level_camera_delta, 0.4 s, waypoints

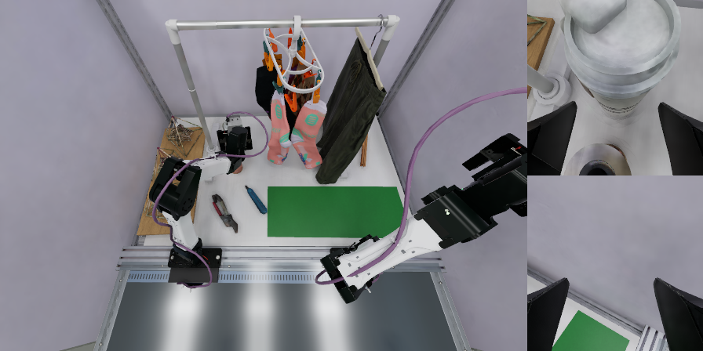R 522 403 227, 88 6 47, 47 0 -88, 86. L -154 743 609, -20 37 91, 98 6 19, 85. Camera 865, -3 87 49, 100 3 0

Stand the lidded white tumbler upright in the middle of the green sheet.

R500500500500500500500 L498500537506484500501
